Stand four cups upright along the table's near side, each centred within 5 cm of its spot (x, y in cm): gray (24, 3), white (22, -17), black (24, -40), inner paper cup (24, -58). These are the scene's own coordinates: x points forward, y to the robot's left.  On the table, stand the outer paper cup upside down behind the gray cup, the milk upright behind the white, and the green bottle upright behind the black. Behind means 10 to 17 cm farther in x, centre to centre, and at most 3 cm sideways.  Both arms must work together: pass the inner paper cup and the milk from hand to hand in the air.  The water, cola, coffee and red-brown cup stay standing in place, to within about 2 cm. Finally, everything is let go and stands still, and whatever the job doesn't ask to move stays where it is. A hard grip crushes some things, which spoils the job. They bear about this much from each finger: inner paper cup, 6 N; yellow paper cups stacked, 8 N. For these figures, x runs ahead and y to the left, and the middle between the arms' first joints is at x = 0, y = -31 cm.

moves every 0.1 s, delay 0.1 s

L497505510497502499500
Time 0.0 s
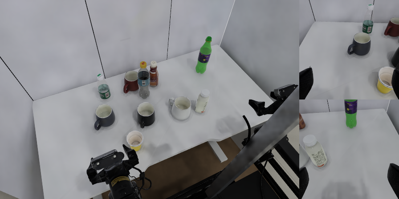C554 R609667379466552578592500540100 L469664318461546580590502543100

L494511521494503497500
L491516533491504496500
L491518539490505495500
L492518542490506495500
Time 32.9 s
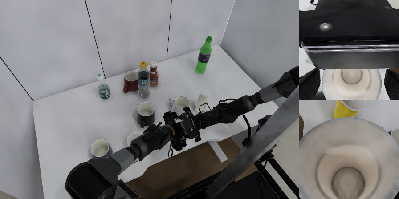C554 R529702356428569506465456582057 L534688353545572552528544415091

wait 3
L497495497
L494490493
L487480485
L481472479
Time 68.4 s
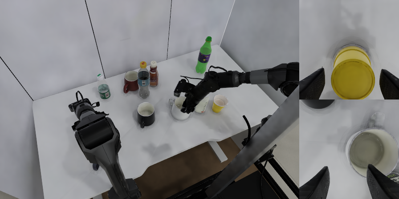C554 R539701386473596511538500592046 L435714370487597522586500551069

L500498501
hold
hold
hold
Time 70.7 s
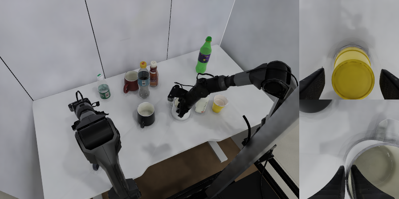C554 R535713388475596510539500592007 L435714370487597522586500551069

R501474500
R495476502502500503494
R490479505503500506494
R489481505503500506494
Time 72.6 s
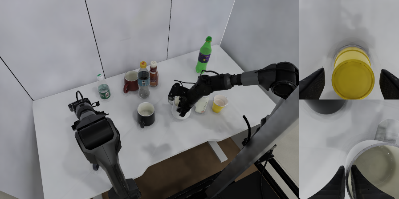C554 R532705381472596510532500595007 L435714370487597522586500551069

R493502467499489499494
R491504468499490499494
R487506465499489499494
R483507459499487499494
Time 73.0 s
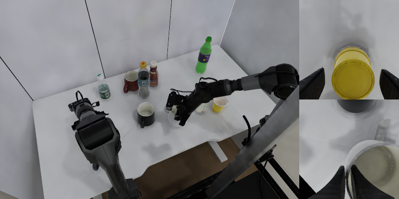C554 R529705370471596506520500598007 L435714370487597522586500551069

R486507468499490499494
R482508471500491499494
R476508471500491499494
R471508468500490499494
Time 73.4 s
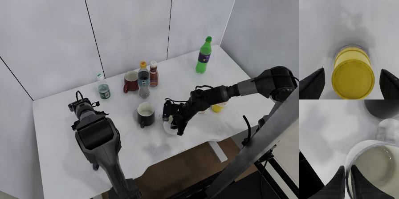C554 R523706360471596503509500600007 L435714370487597522586500551069

R479507475500492498494
R477507479500494498494
R473507480500495497494
R468507479500494497494
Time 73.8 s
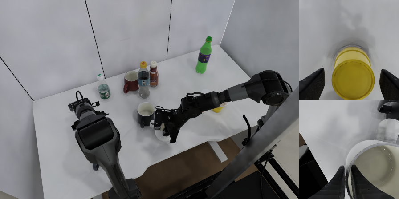C554 R513707352470595501501500600007 L435714370487597522586500551069

R475507483500495498494
R479510487500496498494
R482512490500497497494
R483513491500497497494
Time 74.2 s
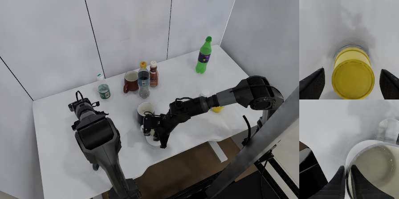C554 R504708348470595500497500600007 L435714370487597522586500551069

R485511492500498498494
R488510493
R491508493500498498494
R493507494
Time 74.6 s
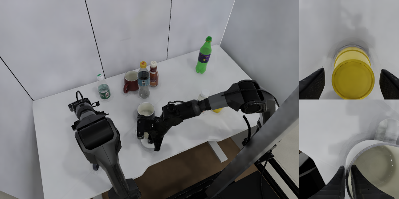C554 R499711346471596499496500600007 L435714370487597522586500551069

R497509495
R500511496
R501513497
R501512497
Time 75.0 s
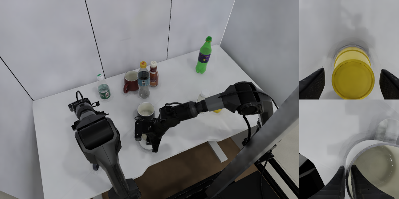C554 R499712346472596499496500600007 L435714370487597522586500551069

R501510497
R502508497
R502507497499499499526
R503507497500499499526
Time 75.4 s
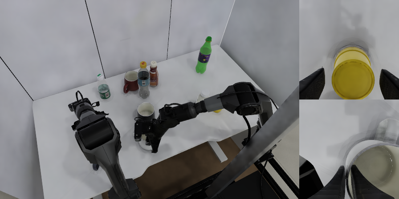C554 R498713346471596499496500600014 L435714370487597522586500551069

R503507497500499498518
R505509497
R506509498500499497500
R506509499500499497500
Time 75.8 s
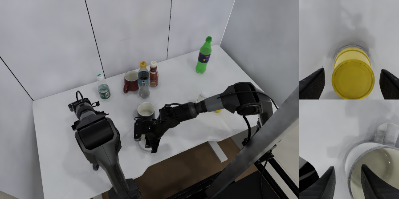C554 R497713345470595499495499600031 L435714370487597522586500551069

R505508499
R504507499
R503506499
R503504500
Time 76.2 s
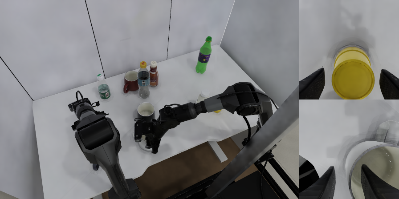C554 R498714345471596499494499600031 L435714370487597522586500551069

R502502500
hold
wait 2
R503492500
R506483500
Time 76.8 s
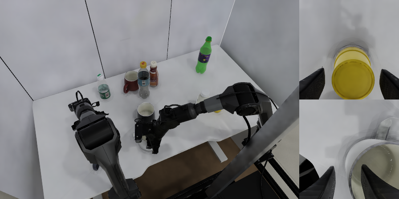C554 R499714345472596499494499600031 L435714370487597522586500551069

R511470511499503500500
R513458521499505501500
R510466533500508501500
R506479544500511501500
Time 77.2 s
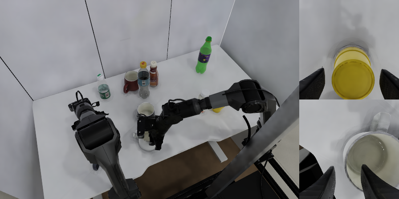C554 R503706349473596499498500600031 L435714370487597522586500551069

R503488547500512502500
R500491535500509502500
R500489535500509502506
R500489539500510502506
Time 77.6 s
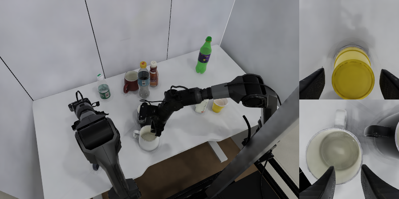C554 R504705362475597502508500600034 L435714370487597522586500551069

R500488543500511503500
R499489536501509503500
R499488536501508503500
R499487539501509502500
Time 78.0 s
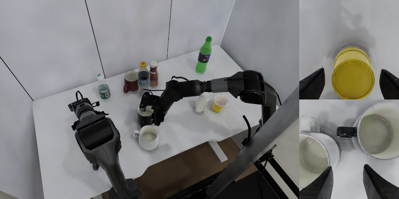C554 R505704374475597505518500598037 L435714370487597522586500551069

R499487541500510502500
R500490536500509502500
R500495531500507502505
R498497527501506502505
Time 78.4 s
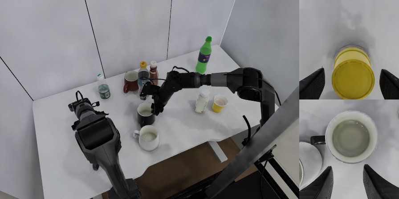C554 R505702386475596508528500596040 L435714370487597522586500551069

R497498524501505502500
R497497521501505502500
R498496518500504502500
R498496516500504502500
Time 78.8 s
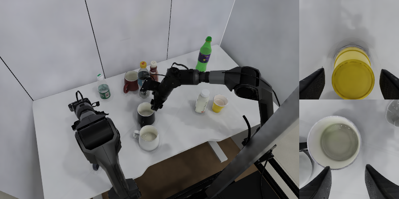C554 R505702391475596508531500595041 L435714370487597522586500551069

R498496515500503501500
R498496514501503501500
R498496513501503502500
R498496513501503502500
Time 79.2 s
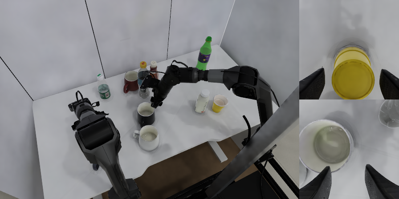C554 R505703394475596509533500594041 L435714370487597522586500551069

R497495511501503502500
R496495508
R497495506
R497495506
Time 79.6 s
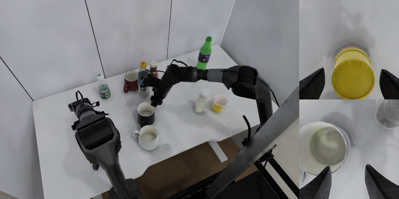C554 R505703395475596509534500594041 L435714370487597522586500551069

R497495506
R497495506
R498496505
R499497503
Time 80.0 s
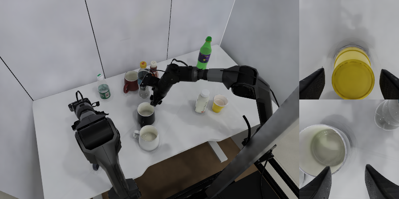C554 R504702396474596510535500594041 L435714370487597522586500551069

R500499502
hold
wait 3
R496503501
R492508501500499500500
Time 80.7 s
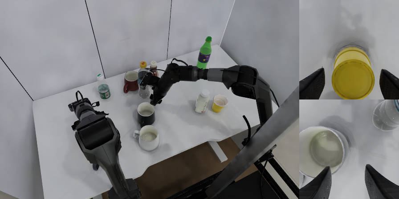C554 R504702396474596510536500593041 L435714370487597522586500551069

R487517502
R484524503
R484528503
R486527503
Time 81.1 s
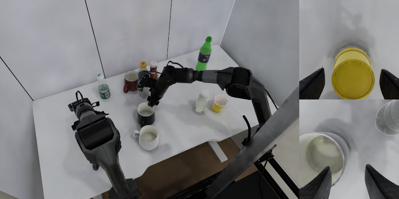C554 R500709398475596510535500594041 L435714370487597522586500551069

R489521502
R492511501500499502460
R494503500500499502460
R496500499500499502474
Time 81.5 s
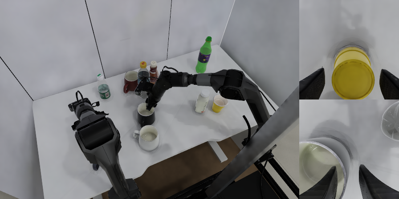C554 R498714398474596510535500594008 L435714370487597522586500551069

R498501499500499501493
R497500498500499501493
R497501497500499501493
R497496498
R498492499
R498481500
R498471500
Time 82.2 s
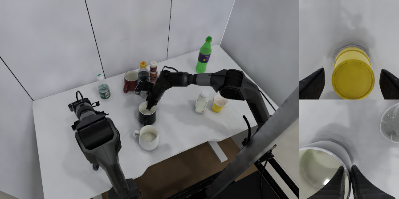C554 R499714399476596510535499594008 L435714370487597522586500551069

R498473500
R498476500
R497481500
R497481500501500503493
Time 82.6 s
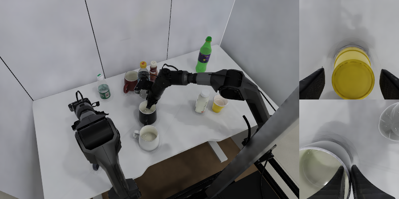C554 R499712398477597509535499594008 L435714370487597522586500551069

R497481500501500503493
R496481500501500503493
R496483501501500503493
R497488500
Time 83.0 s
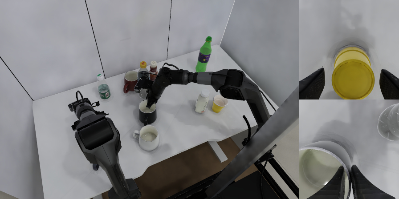C554 R498709399476596510535499594008 L435714370487597522586500551069

R499494499
hold
hold
hold
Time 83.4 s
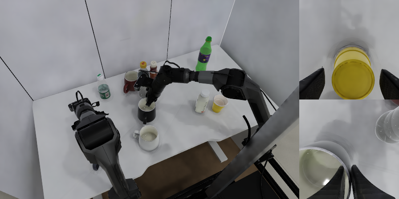C554 R498707399475596510535499594008 L435714370487597522586500551069

hold
R508496500499504500493
R516491501499507500493
R529492499499510500493
R539496499500512499493
R544500499501512499493
